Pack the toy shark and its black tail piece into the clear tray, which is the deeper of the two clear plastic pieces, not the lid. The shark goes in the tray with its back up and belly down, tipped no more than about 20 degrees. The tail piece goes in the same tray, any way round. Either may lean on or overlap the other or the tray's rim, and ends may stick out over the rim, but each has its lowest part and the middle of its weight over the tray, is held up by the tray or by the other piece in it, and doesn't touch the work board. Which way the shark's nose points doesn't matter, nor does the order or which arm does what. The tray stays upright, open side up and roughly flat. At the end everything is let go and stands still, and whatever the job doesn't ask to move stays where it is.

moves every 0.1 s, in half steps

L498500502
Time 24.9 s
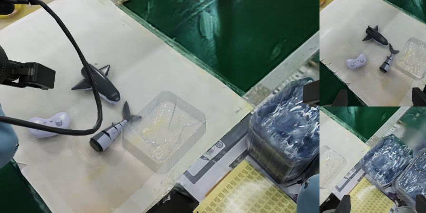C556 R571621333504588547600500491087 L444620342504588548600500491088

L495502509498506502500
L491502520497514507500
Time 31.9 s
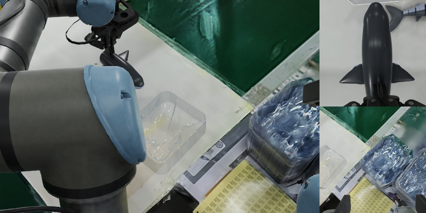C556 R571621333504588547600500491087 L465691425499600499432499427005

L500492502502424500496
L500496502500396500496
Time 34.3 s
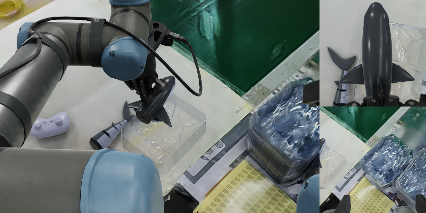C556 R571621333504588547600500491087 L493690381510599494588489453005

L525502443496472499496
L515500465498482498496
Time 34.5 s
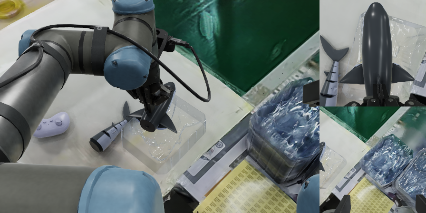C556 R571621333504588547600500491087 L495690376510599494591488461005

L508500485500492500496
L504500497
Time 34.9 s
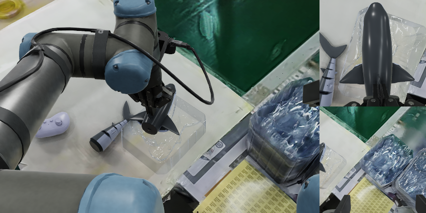C556 R571621333504588547600500491087 L496690375510599494592488463005

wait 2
L500512498502500498496
L497522496503498495496
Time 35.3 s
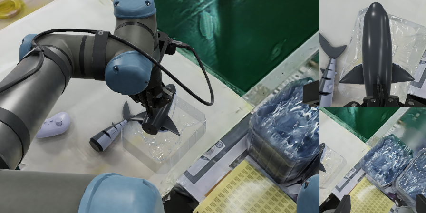C556 R571621333504588547600500491087 L496691375511599494592488463005

L497520496503498495496
L498520500
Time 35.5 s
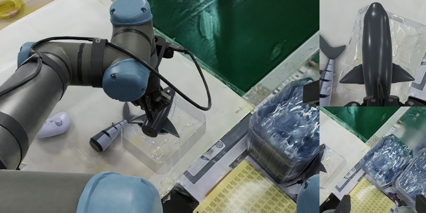C556 R571621333504588547600500491087 L495693375512599495592487463005

L500524500
L500534500
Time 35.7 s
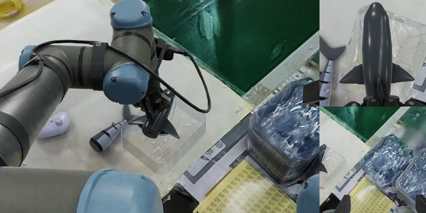C556 R571621333504588547600500491087 L495695375512599496592487463005

L500532500
L500532500
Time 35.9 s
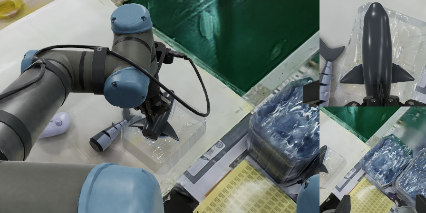C556 R571621333504588547600500491087 L495698375512599496592487463005

L500528500
L500526498
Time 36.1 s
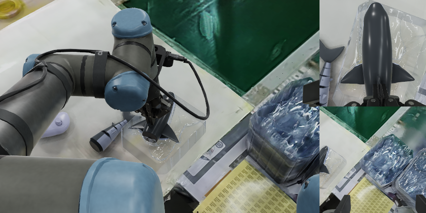C556 R571621333504588547600500491087 L495701375512599496592487463005

L500524500
L500522500
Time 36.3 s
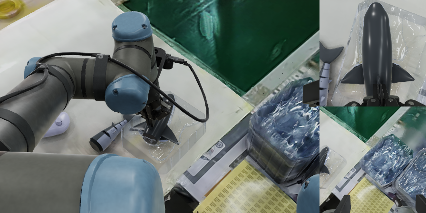C556 R571621333504588547600500491087 L495703375512599496592487463005

L500514500500500500540
L500506498500500500540
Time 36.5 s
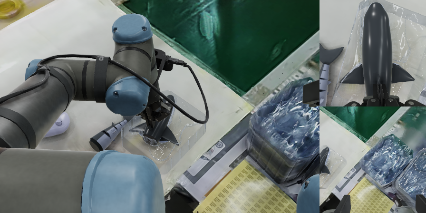C556 R571621333504588547600500491087 L495704375512599496592487463012

L500502498500500500540
L500502500500500500532
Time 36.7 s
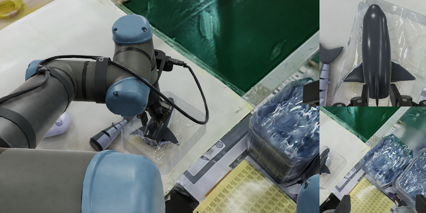C556 R571621333504588547600500491087 L495704374512599496592487463039

L500500500500500500519
L500500500500500500507
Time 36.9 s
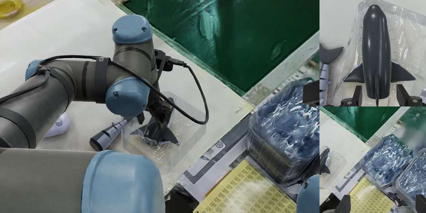C556 R571621333504588547600500491087 L495704375512599496592487463051

L500488500
L500476500
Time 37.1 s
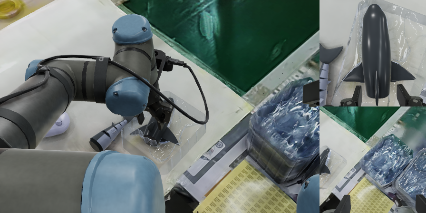C556 R571621333504588547600500491087 L495703374512599496592487463052

L498466502
L498466502
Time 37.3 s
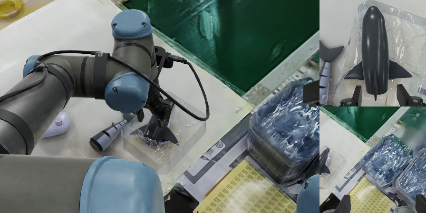C556 R571621333504588547600500491087 L495700374512599496592487463052

L500466502
L500476502
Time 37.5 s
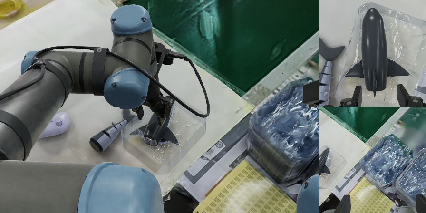C556 R571621333504588547600500491087 L495698374512599496592487463052

L500488502
hold
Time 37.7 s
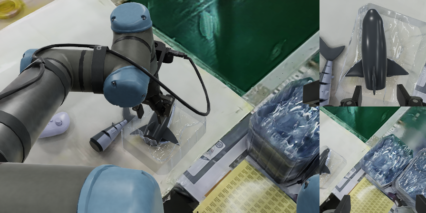C556 R571621333504588547600500491087 L495697374512599496592487463052

hold
L490502504500504498500
L467512508497510496500
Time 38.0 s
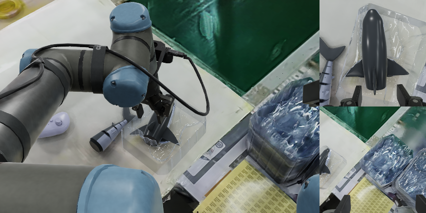C556 R571621333504588547600500491087 L494697375513599495591486462052

L435528513493518495500
L409544515491524493500
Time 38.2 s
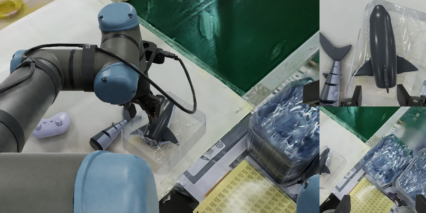C556 R571621333504588547600500491087 L488700376514599492589484457052

L393552516490530489500
L388552510492530487500
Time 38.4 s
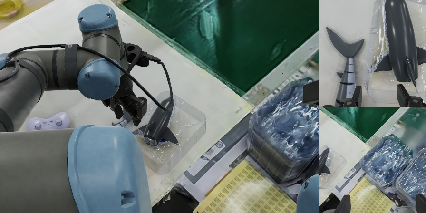C556 R571621333504588547600500491087 L478705377517598488583479449052

L395548505494528487500
L413540500494522489500
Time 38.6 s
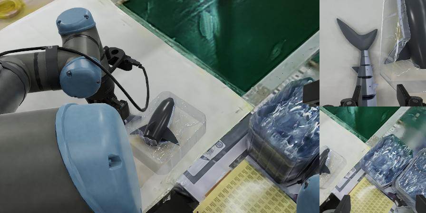C556 R571621333504588547600500491087 L469709378519597485578475442052

L443526499496516490500
L475512498497508496500
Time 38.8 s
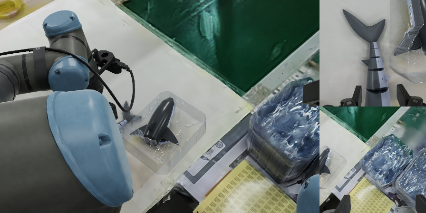C556 R571621333504588547600500491087 L464711378521596483574473439052

L494504499
hold
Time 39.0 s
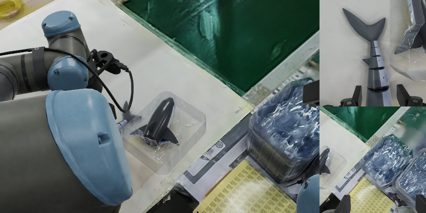C556 R571621333504588547600500491087 L464711377521596482574473439052

hold
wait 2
L504512497500498498500
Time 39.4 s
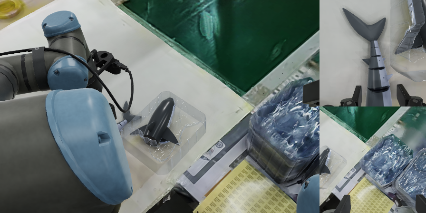C556 R571621333504588547600500491087 L464711377521596482574472439052

L507522495
L507520495
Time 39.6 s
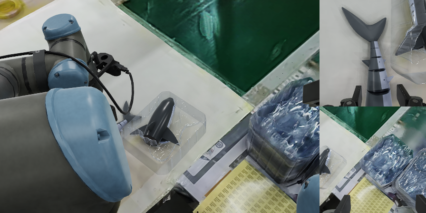C556 R571621333504588547600500491087 L464713377522596482574472439052

L505522495
L507526495
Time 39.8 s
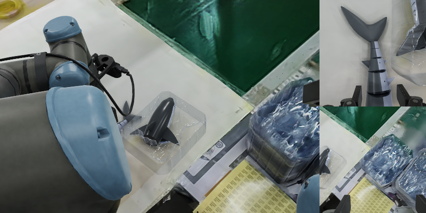C556 R571621333504588547600500491087 L464715377522596482574472439052

L509534492
L509532492
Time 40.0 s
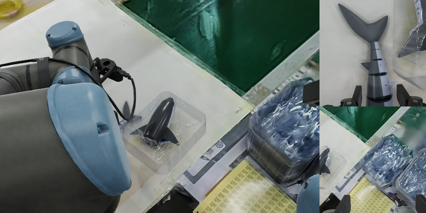C556 R571621333504588547600500491087 L465718376522596482574472439052

L509532492
L509534492
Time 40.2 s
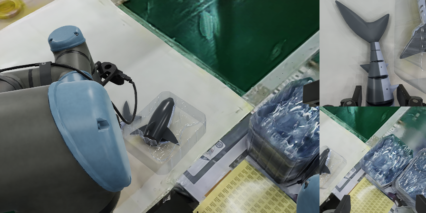C556 R571621333504588547600500491087 L466720376522596482574472439052

L507524495500498500460
L504512497500498500460
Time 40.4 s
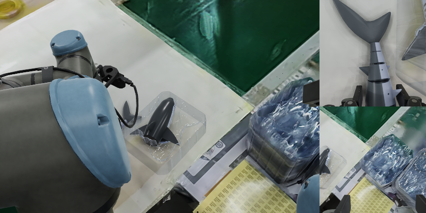C556 R571621333504588547600500491087 L466723375522596483575472440045

L502502498500500500460
L502502498500500500461
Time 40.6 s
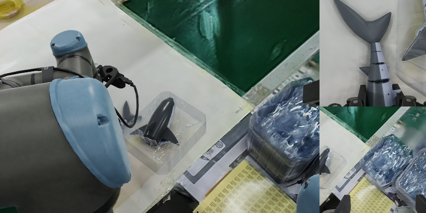C556 R571621333504588547600500491087 L466723375522596483575472440040

L502502498500500500461
L502502498500500500461
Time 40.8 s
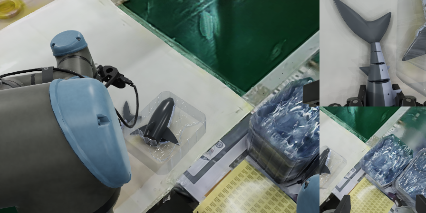C556 R571621333504588547600500491087 L466723376522596483575472440040

hold
hold
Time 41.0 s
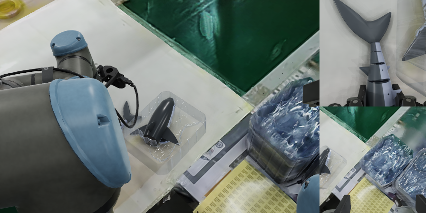C556 R571621333504588547600500491087 L466723376522596483575472440040

L498490500
L496478503
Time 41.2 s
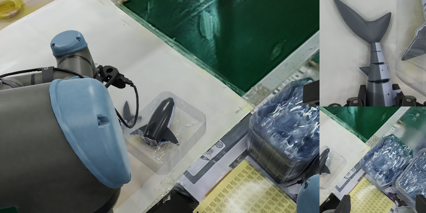C556 R571621333504588547600500491087 L466722375522596482575472440040

L493468505
L491466508
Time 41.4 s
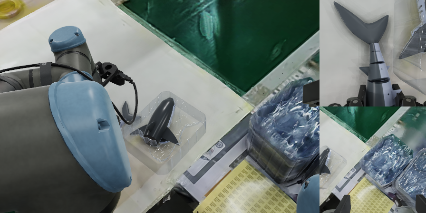C556 R571621333504588547600500491087 L466719376522596482575472440040

L491466508
L493466507
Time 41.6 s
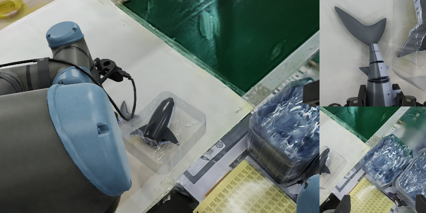C556 R571621333504588547600500491087 L465716376522596482575472440040

L493466507
L491468506
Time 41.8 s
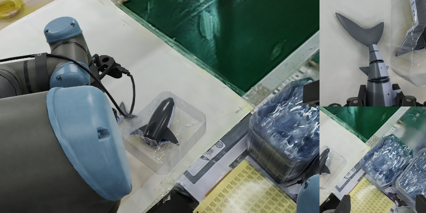C556 R571621333504588547600500491087 L465713377522596482575472440040

L493466505510498500490
L497466505520498501490
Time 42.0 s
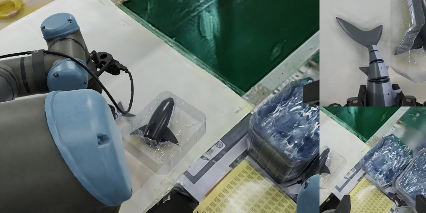C556 R571621333504588547600500491087 L464711377522597486575474439040

L501468504524496500490
L500470502522498498490
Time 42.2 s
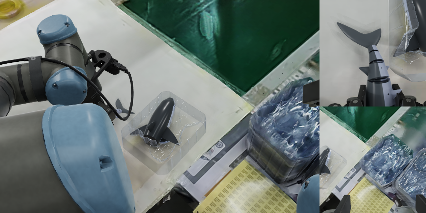C556 R571621333504588547600500491087 L464708378522597493575479438040

L498468502522496498490
L498470502522498500490
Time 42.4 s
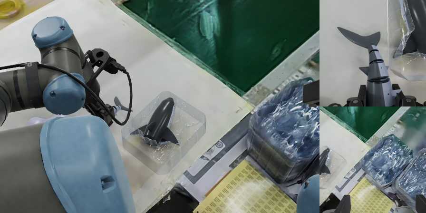C556 R571621333504588547600500491087 L464705378522597500576483437040

L498470502524496500490
L500468502524498500490
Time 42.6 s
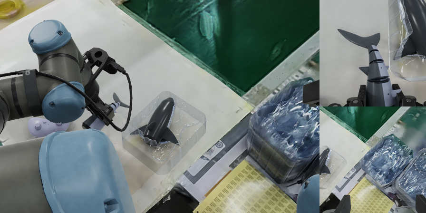C556 R571621333504588547600500491087 L464702378522597508576487437040

L500468502524496500490
L500470502522498500490
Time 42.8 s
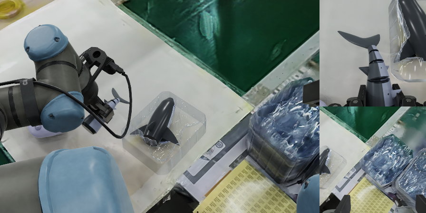C556 R571621333504588547600500491087 L464700378522596515577492437040

L498470502524496500490
L498470502522498500490
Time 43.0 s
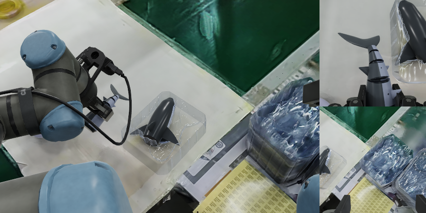C556 R571621333504588547600500491087 L464697378522595523577497437040

L500480500514498500490
L500492500
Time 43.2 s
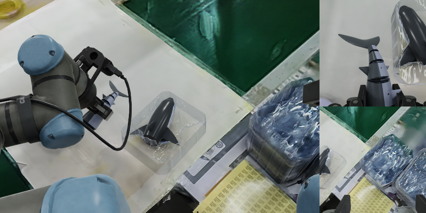C556 R571621333504588547600500491087 L464695379522594526578500437040

hold
hold
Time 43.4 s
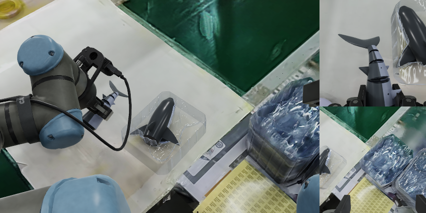C556 R571621333504588547600500491087 L464695379522594526578500437040

hold
L520498499
L572494494498498500490
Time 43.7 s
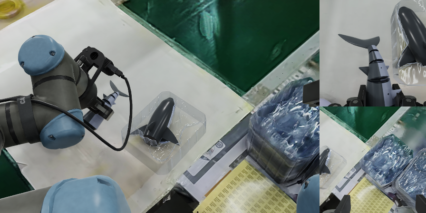C556 R571621333504588547600500491087 L466695378522594526578499437040

L641488483498496502490
L689482469498494502490
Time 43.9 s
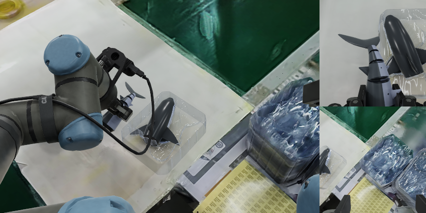C556 R571621333504588547600500491087 L480694376521594526579499438040

L701478455502494502490
L676480449
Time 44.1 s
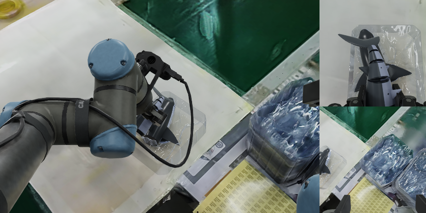C556 R571621333504588547600500491087 L498692372520594527580500440040

L621484458502496500490
L555492479
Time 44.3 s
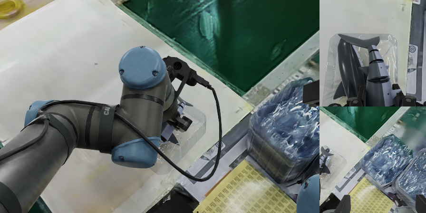C556 R571621333504588547600500491087 L508691368520594527580500441040

L513494496
L500496502
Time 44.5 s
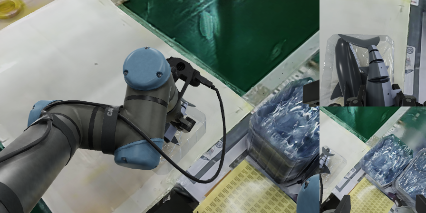C556 R571621333504588547600500491087 L509691368520594527581500441040

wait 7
L500512500
L498524500
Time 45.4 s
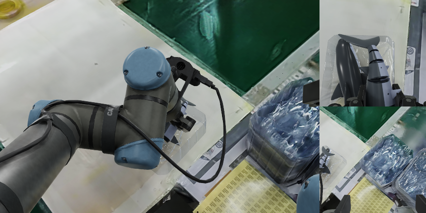C556 R571621333504588547600500491087 L509692368520594528581500441040

L498536498
L498538498
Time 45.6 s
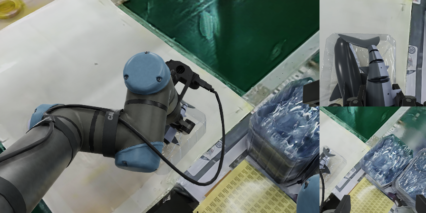C556 R571621333504588547600500491087 L509695368520594528581500441040

L498538498
L498526498
